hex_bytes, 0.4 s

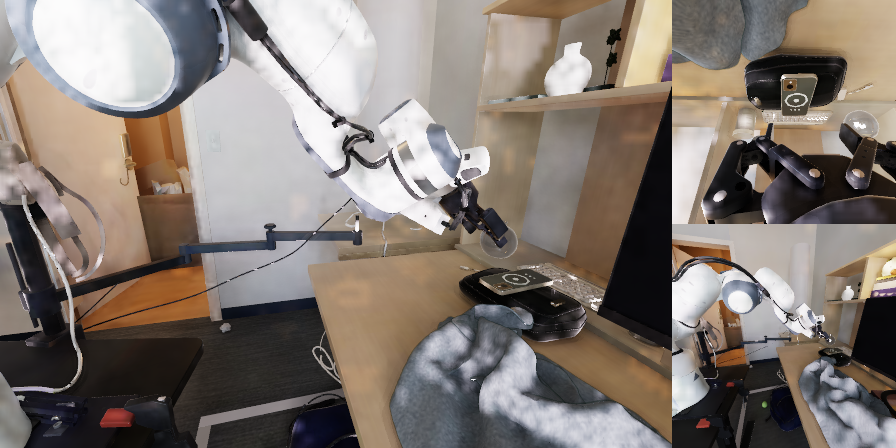R 327 221 604, 65 74 16, -24 0 97, 88. Camera 418, 0 30 96, 100 1 0

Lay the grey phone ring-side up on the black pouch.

8027FC803800800800000
